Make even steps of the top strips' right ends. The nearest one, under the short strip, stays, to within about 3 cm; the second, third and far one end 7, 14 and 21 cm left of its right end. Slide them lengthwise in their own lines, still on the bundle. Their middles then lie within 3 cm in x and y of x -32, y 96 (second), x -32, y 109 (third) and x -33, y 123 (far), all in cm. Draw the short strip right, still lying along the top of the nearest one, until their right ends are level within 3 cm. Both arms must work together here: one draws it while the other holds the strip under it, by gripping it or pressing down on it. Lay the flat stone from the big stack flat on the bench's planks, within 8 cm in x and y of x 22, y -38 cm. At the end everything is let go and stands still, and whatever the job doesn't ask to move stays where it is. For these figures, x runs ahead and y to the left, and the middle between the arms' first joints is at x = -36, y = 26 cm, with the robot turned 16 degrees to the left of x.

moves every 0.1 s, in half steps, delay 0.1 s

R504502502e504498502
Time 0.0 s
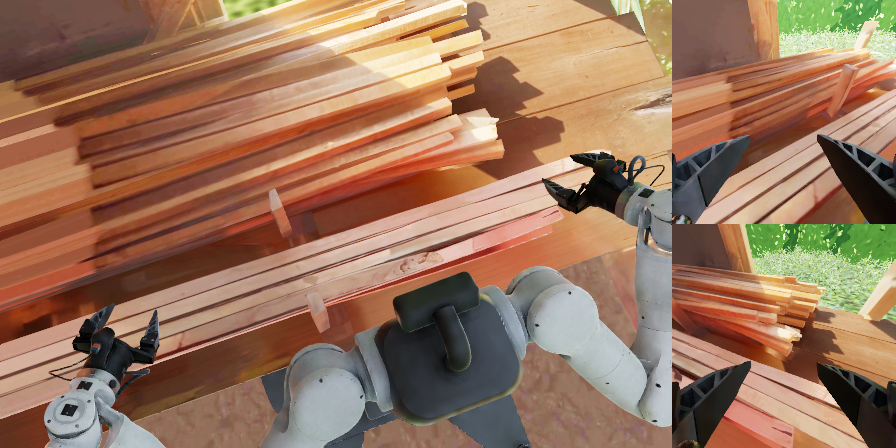C575 R617807360447560560576503565080e643794249 L403802288515558580598501481081e458786196

R513504509501496498500e509492509
R524510519501492494500e521484520
R536518527500490491500e530476529
R545522534499486488500e536468539
R554528539499484484500e541462548
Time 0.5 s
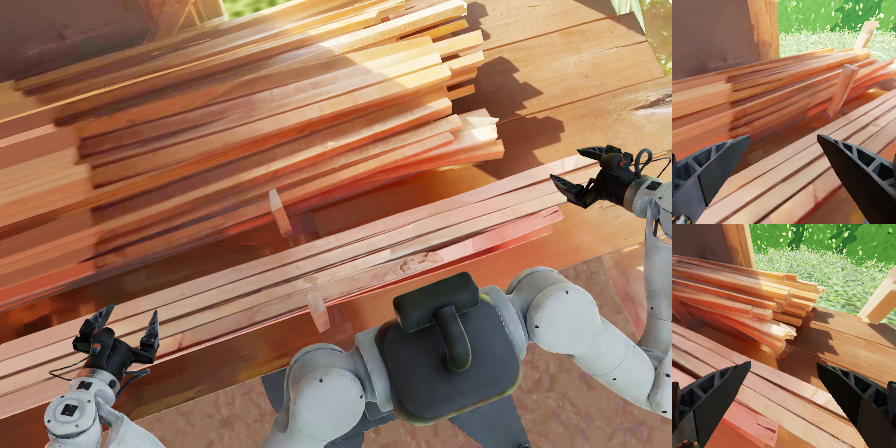C575 R623809364446562557572498569080e647790254 L403802288515558580598501481081e458786196

R560532544500480482500e542456558
R564538546497478480500e542452567
R568542548494476477500e539448576
R567544545495472475500e534446583
R568544544494472472500e526448585
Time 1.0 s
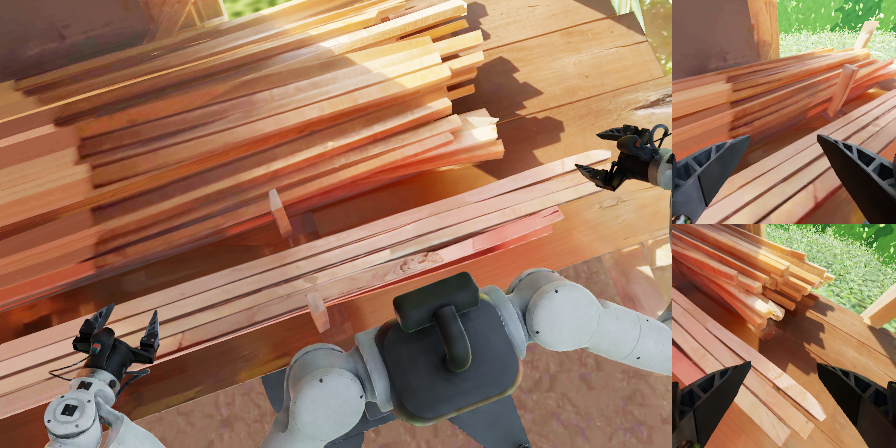C575 R640818375448571547556487582080e657779269 L403802288515558580598501481081e458786196

R568544539490472470500e519450591
R567540536489470469500e511452593
R564536533488470471500e503456591
R558530527490470472500e496460588
R553524523489472474500e490466580
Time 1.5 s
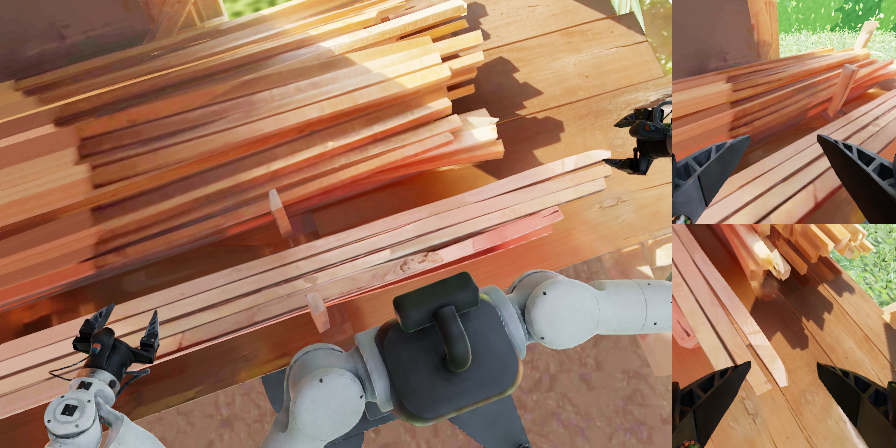C575 R658828384458586529528482594080e660768291 L403802288515558580598501481081e458786196

R549520518488476476500e487472574
R541512517489478478500e485478564
R532508512491482482500e484484553
R522506509493488487500e487490538
R512504504495492493500e493494523
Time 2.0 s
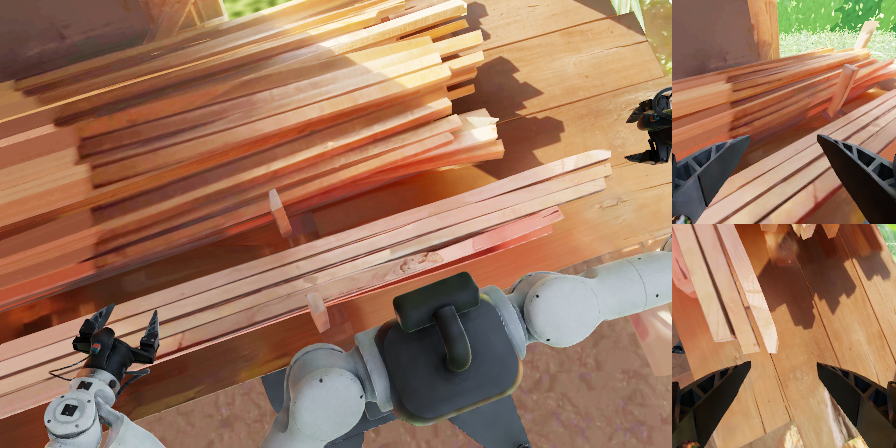C575 R670832387471595514506487599080e657762306 L403802288515558580598501481081e458786196

R504502502497496496500e496498512
hold
hold
hold
hold
R500512500498494495460
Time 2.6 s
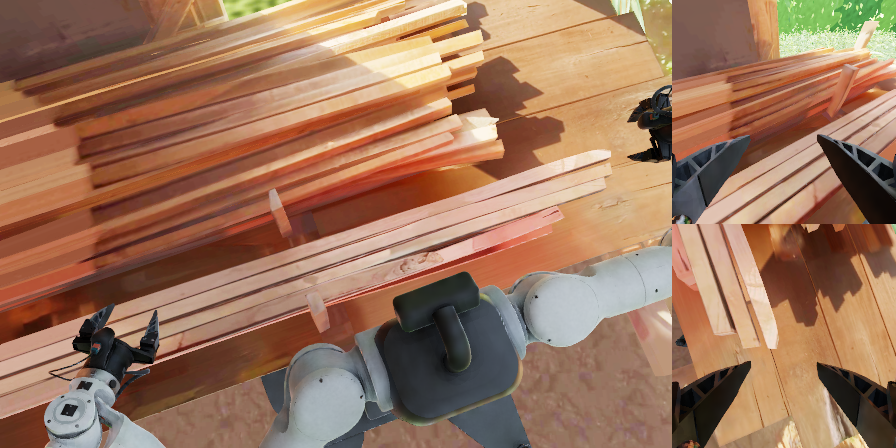C575 R671832388473596512503489599080e656761309 L403802288515558580598501481081e458786196

R502524501497488492460
R497526501496486494460
R499526502496486491463
R499528502496486491476
R497526501496488494491
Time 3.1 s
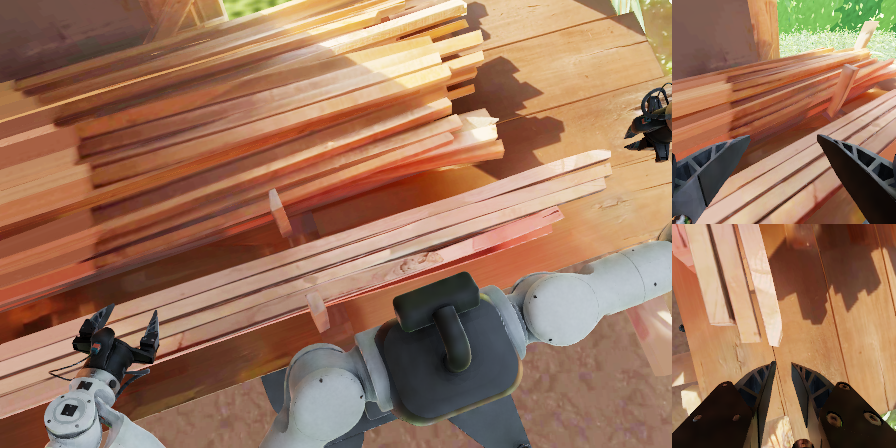C575 R671838388478597507492491599014e655761312 L403802288515558580598501481081e458786196

R500526500497488492500
R500528500496486491500
R496526498496486494500
R498528499497486492500
R500530500496486491500
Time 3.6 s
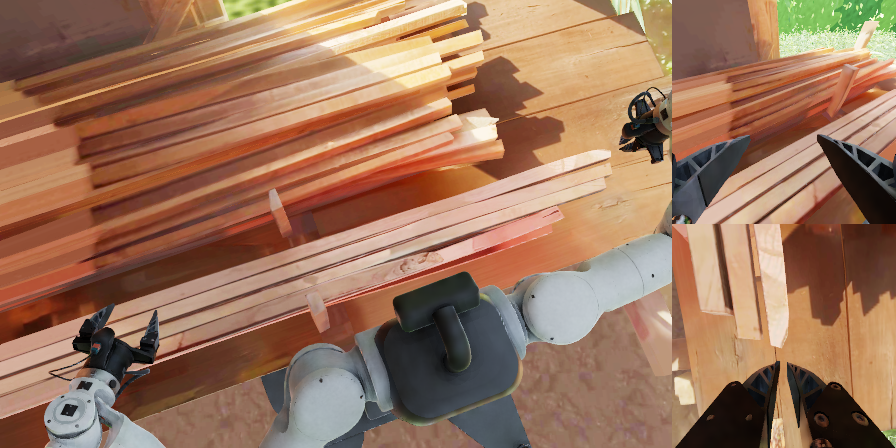C575 R671844388485599502480495598008e653761315 L403802288515558580598501481081e458786196

R497526501496486491500e489486521
R494524499496486491500e491484518
R486508515502484492500
R473504513504488497500
R472508497
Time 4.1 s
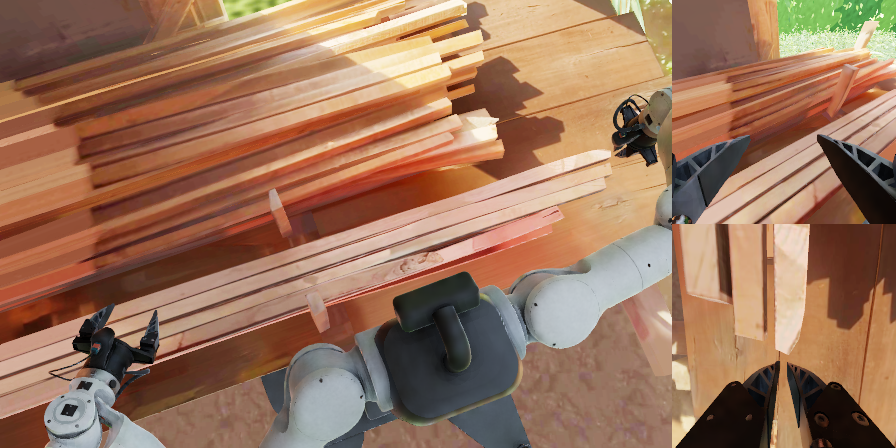C575 R670851388493600497468500595008e652759318 L403802288515558580598501481081e458786196

R473504491
R471500492
R479498496
R478500495
R472500493
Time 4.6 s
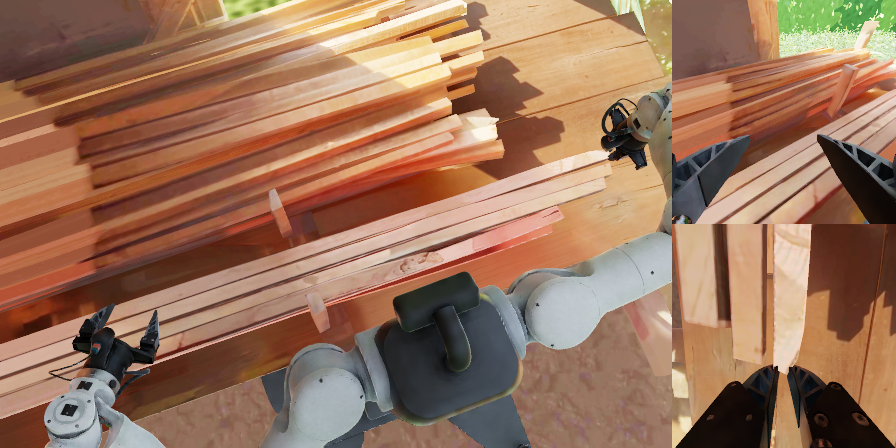C575 R665852386494600497467500595008e654760315 L403802288515558580598501481081e458786196

R462500492
R465498493
R468498493
R466500492
R466500492
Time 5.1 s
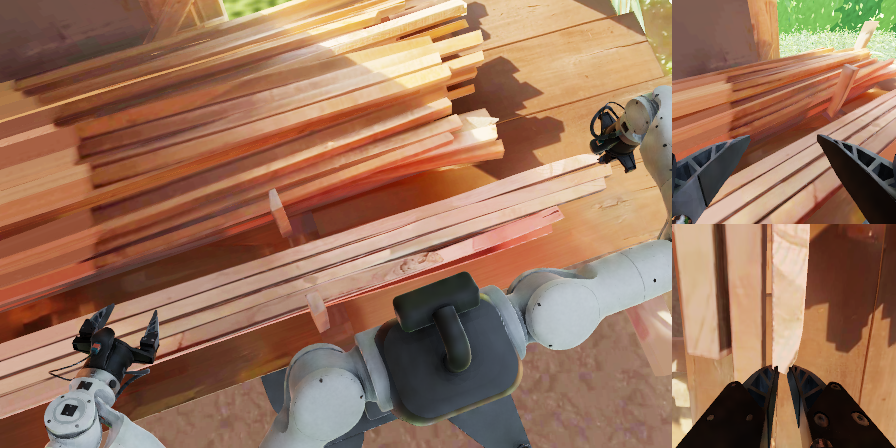C575 R658852384493600497467500595008e655761311 L403802288515558580598501481081e458786196

R469500491
R469500491
R467500490
R466498492
R466498492
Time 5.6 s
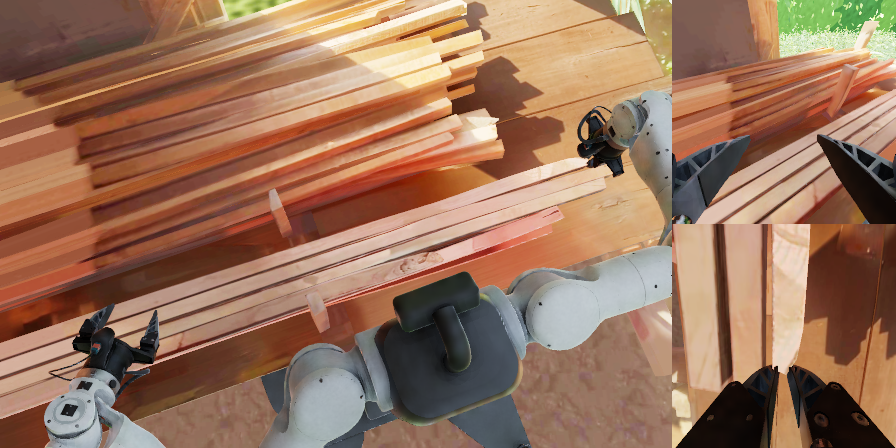C575 R651852381493600498467500595008e656763308 L403802288515558580598501481081e458786196

R467500490
R467500490
R467500490
R469500491
R469498491
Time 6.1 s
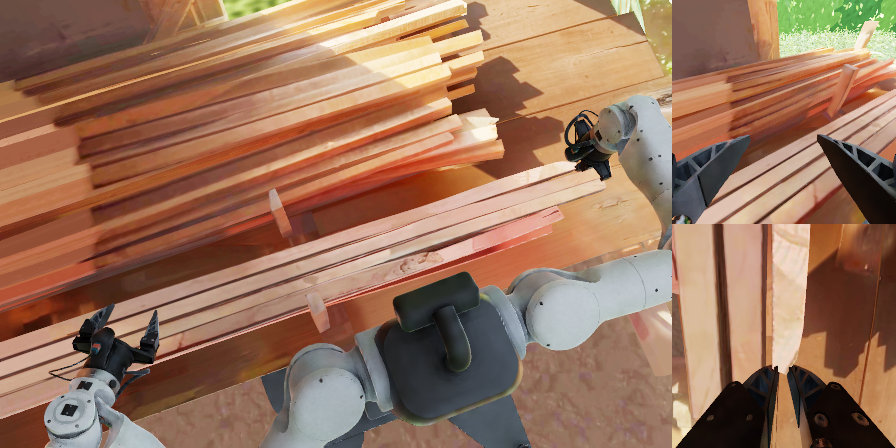C575 R644852379493600498467500595008e657764306 L403802288515558580598501481081e458786196

R469498491
R467498490
R467500490
R467500490
R467500490
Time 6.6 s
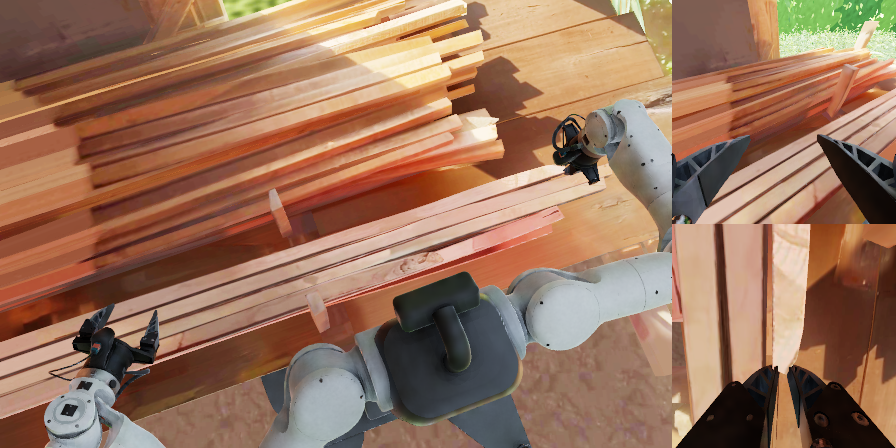C575 R637852377493600498467500595008e657764305 L403802288515558580598501481081e458786196

R467500490
R469500491
R467500490
R468500488
R468500488
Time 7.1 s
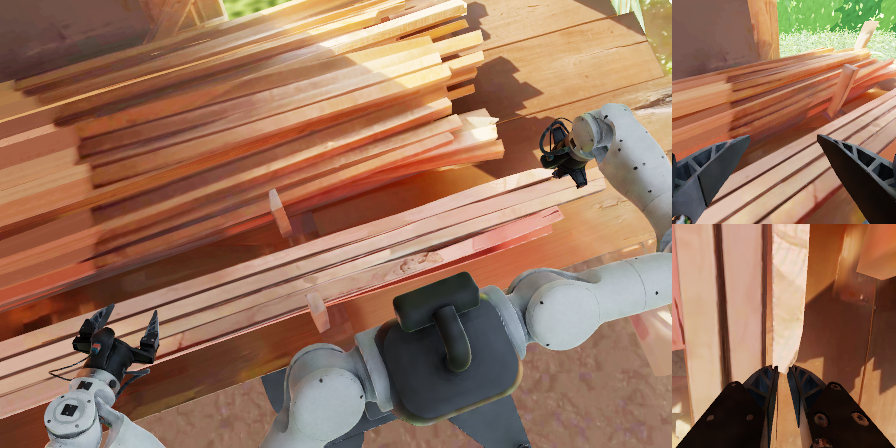C575 R630852375493600498468500595008e657764305 L403802288515558580598501481081e458786196

R468502488
R465502489
R466502487
R466500487
R468502488
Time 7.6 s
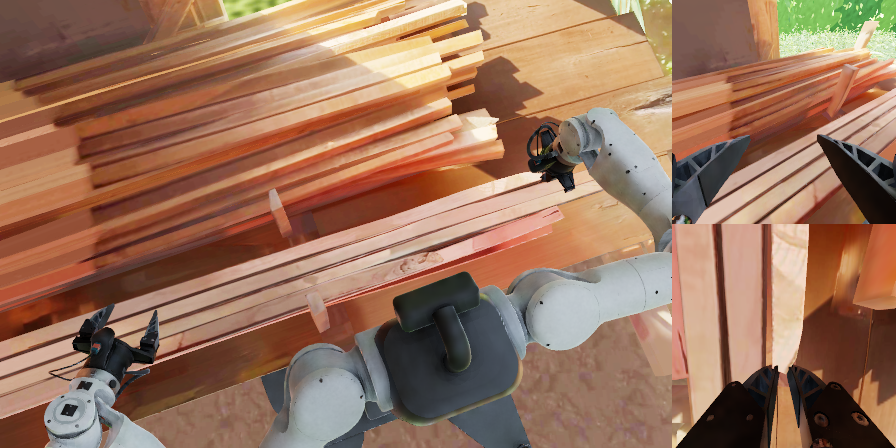C575 R623851373493600498468499595008e657764305 L403802288515558580598501481081e458786196

R468502488
R468502488
R466500487
R466500487
R466502487
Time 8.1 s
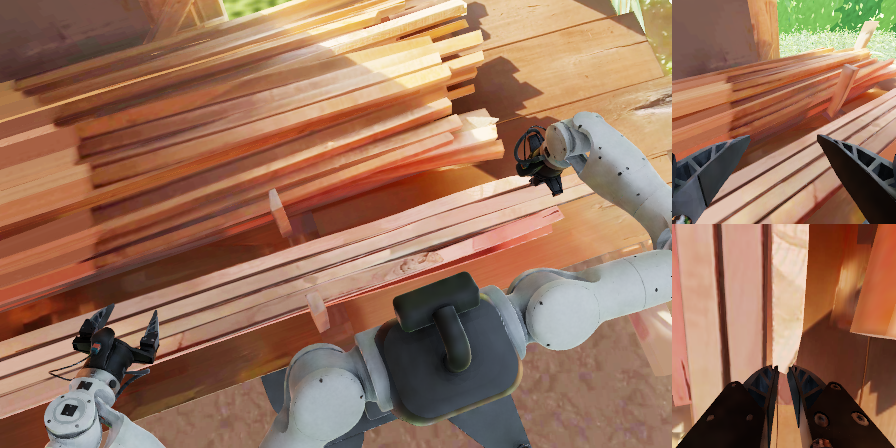C575 R616851370493600498468499595008e657764306 L403802288515558580598501481081e458786196

R466502487
R466502487
R468500488
R469500486
R468500488
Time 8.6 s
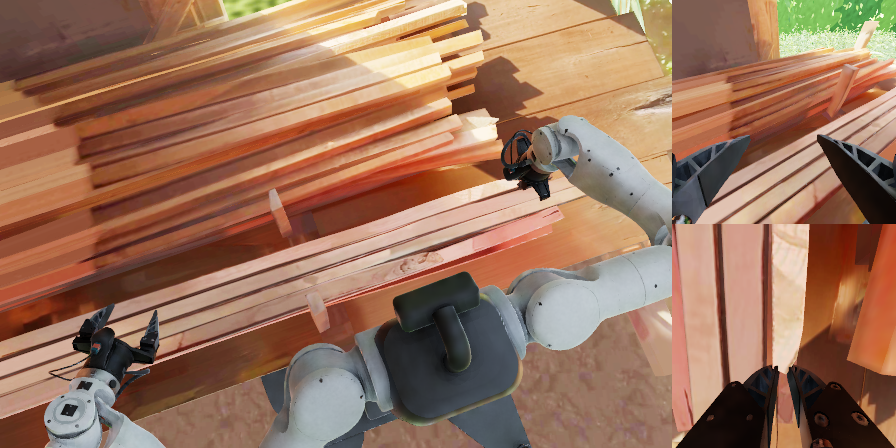C575 R609852368493600498468499595008e656762309 L403802288515558580598501481081e458786196

R466502487
R466502487
R467502485
R469500486
R469500486
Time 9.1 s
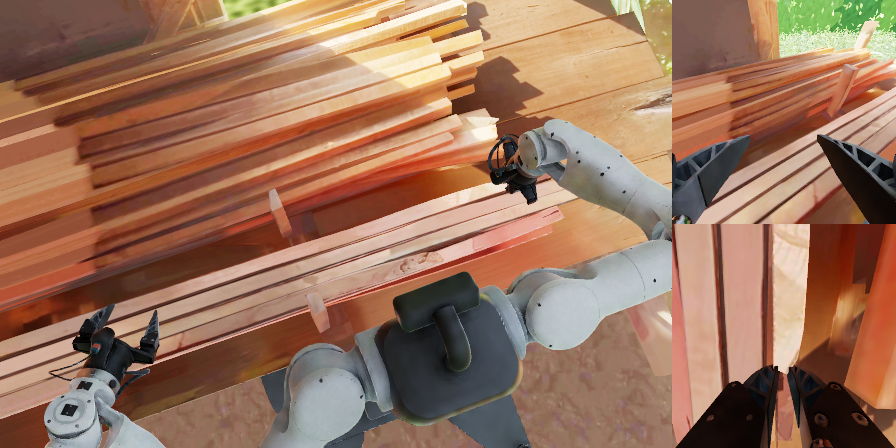C575 R602852366493600498468499595008e655761312 L403802288515558580598501481081e458786196

R469500486
R469502486
R468502488
R467502485
R467500485
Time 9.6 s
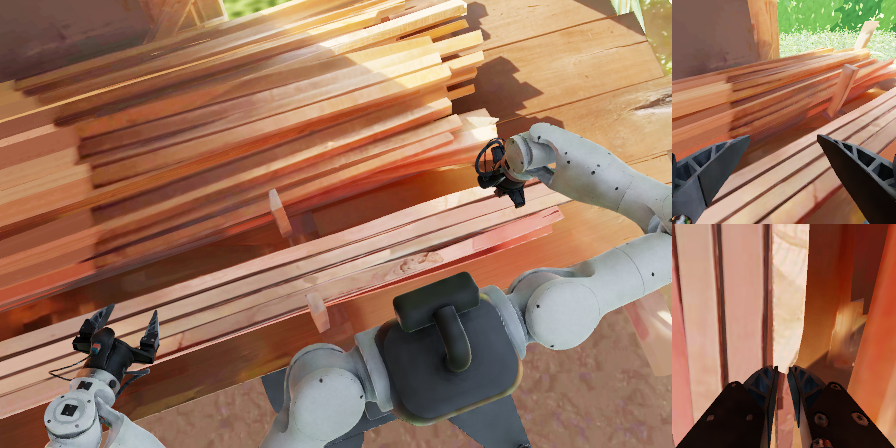C575 R595852364493600498468499595008e653759316 L403802288515558580598501481081e458786196

R467500485
R469500486
R469500486
R468500488
R468500488
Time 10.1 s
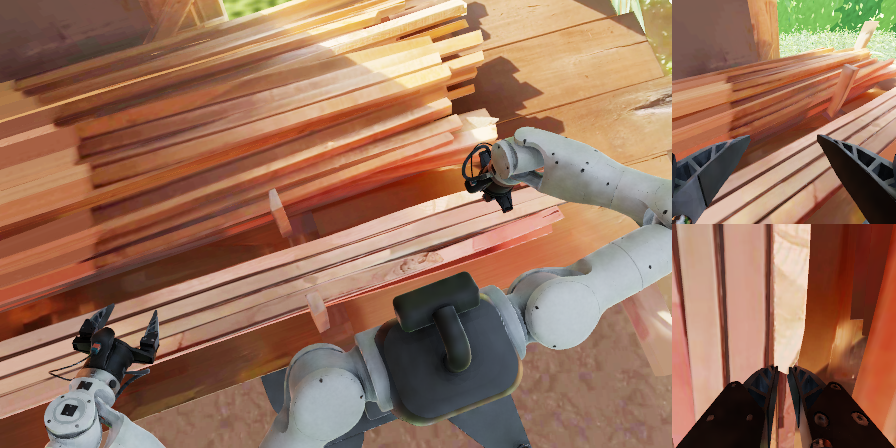C575 R588852361493600498468499595008e650757320 L403802288515558580598501481081e458786196

R468500488
R466500487
R466500487
R467500485
R469500486
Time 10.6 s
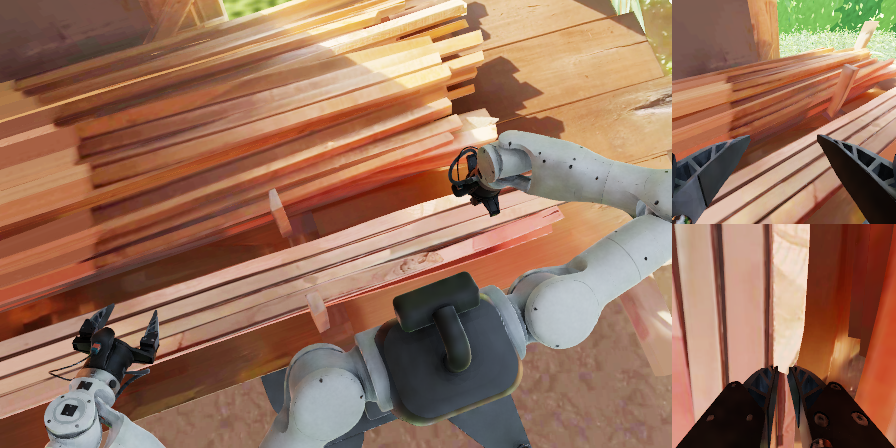C575 R581852359493600498468499595008e647756325 L403802288515558580598501481081e458786196

R469500486
R469500486e477482527
R472500488e477480524
R476494494
R504450502
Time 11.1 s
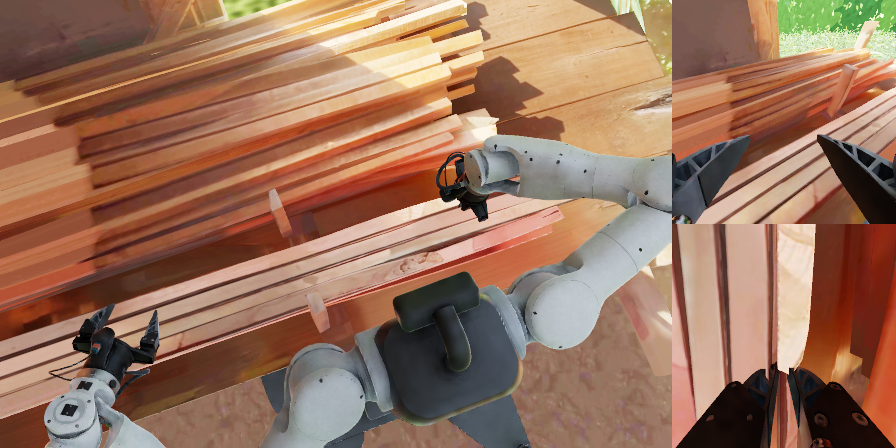C575 R574852356493600498468500595008e643753329 L403802288515558580598501481081e458786196

R531408505
R521430515
R500472513504504505500
hold
hold
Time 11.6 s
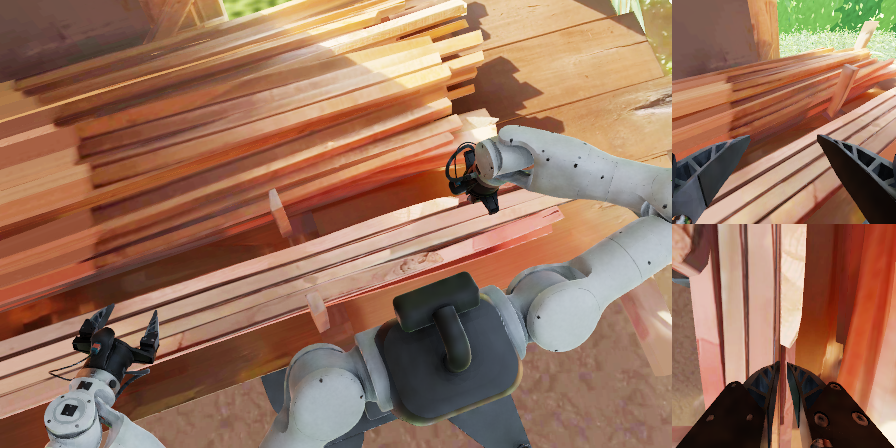C575 R578840357493600498467500594008e648752324 L403802288515558580598501481081e458786196

hold
R502500505e501502498
R506498519503500504500e505504494
R513496540504500509500e511510488
R524490562505502512500e515514480
R541486577507502513500e517520475
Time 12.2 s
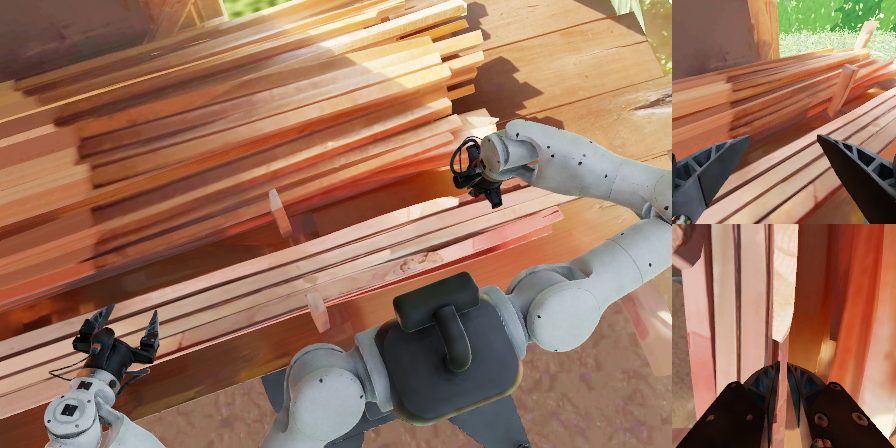C575 R579840362489599499466497594008e649753322 L403802288515558580598501481081e458786196

R561486583508502511500e520524470
R585488584508504511500e522526466
R609492576507504508500e523526460
R633492568508504506500e523528456
R651496552507504504500e521528455
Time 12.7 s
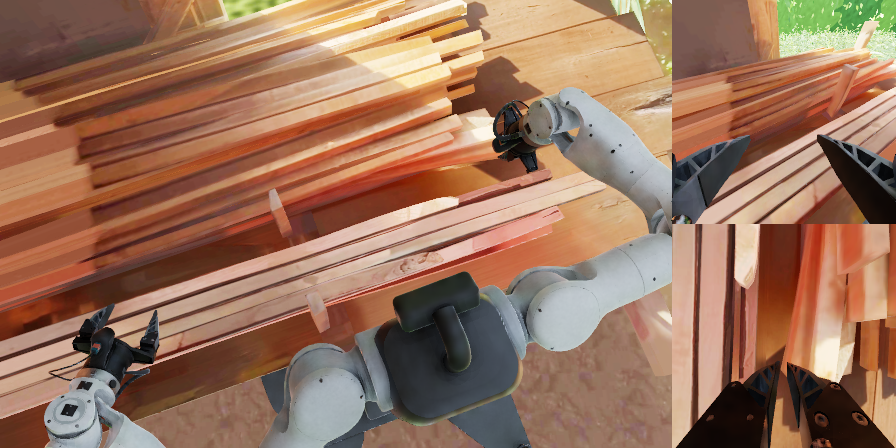C575 R599836383480598506465487593008e654759314 L403802288515558580598501481081e458786196

R670506529503506499500e520528452
R680508509502506496500e517528453
R678504495505506496500e516526452
R670508475500508496500e513524453
R659518453495508493500e510520458
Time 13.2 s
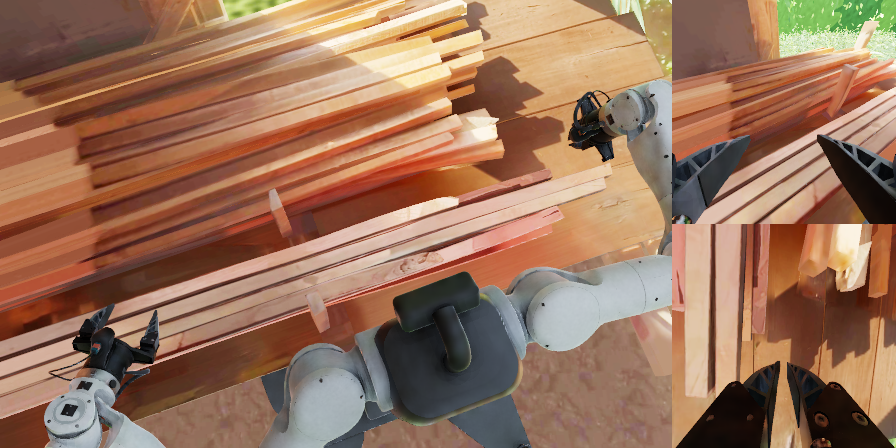C575 R642836387482598509465485592008e658765303 L403802288515558580598501481081e458786196

R636514449496506494500e508518463
R610512448497506496500e506514467
R584514455496506498500e503510477
R549508471e502506487
R519502489e500502496
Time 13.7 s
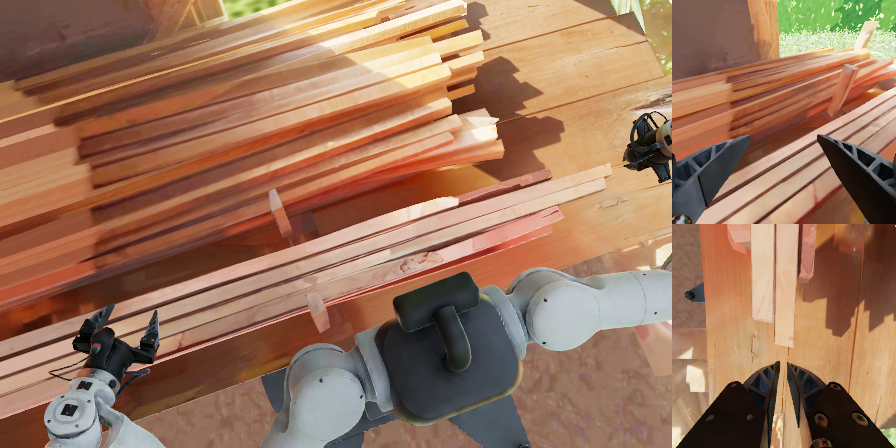C575 R671840376487599507468489594008e659768296 L403802288515558580598501481081e458786196

R505500498
hold
hold
hold
R500512500497500496514
R498522499494500495514
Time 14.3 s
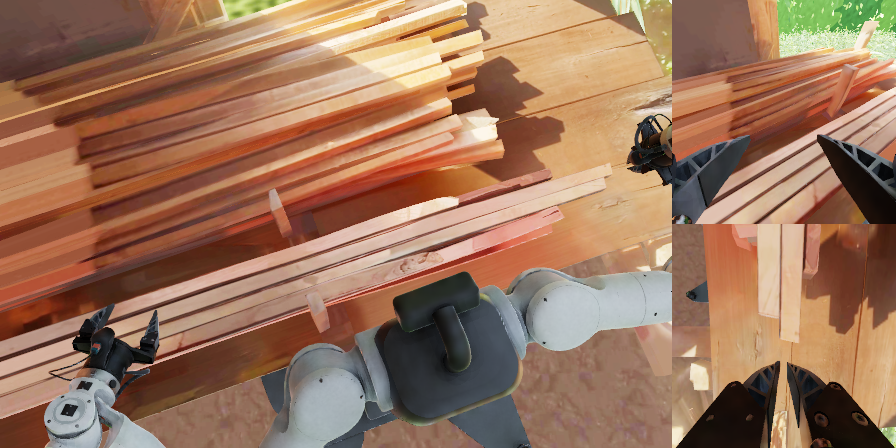C575 R672840375487599506468490594011e659769295 L403802288515558580598501481081e458786196

R496520498493498496508
R496520500495498497500
R496526500495500497500
R496522498495500497500
R494518499493500496500
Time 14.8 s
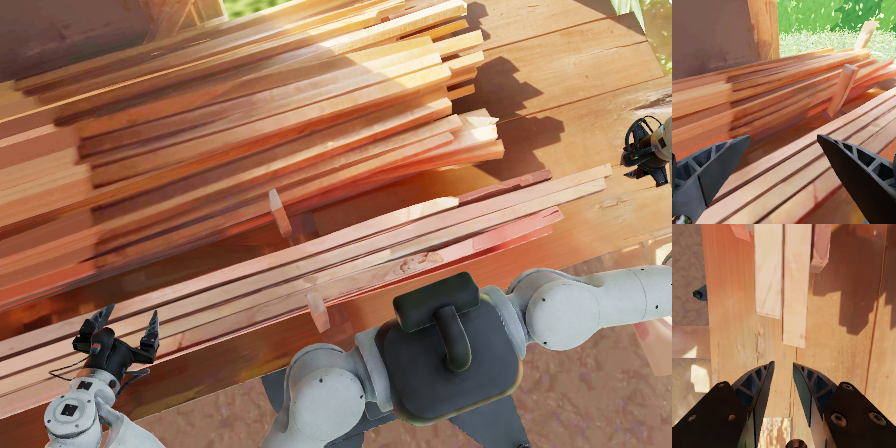C575 R672846375490600501468496595022e659767298 L403802288515558580598501481081e458786196

R492522498491500495500
R484516496496498495500
R479510494
R473506491
R473502491
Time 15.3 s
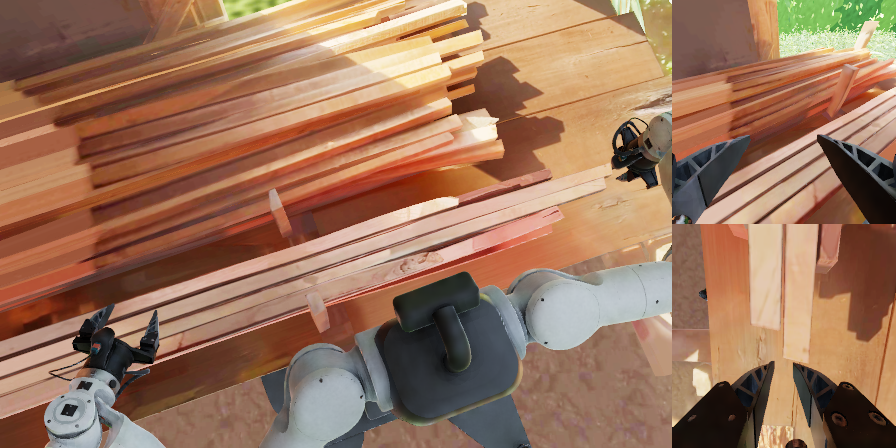C575 R668850374493600498467500595022e659766300 L403802288515558580598501481081e458786196

R471500490
R470500489
R467500490
R467502490
R468502488
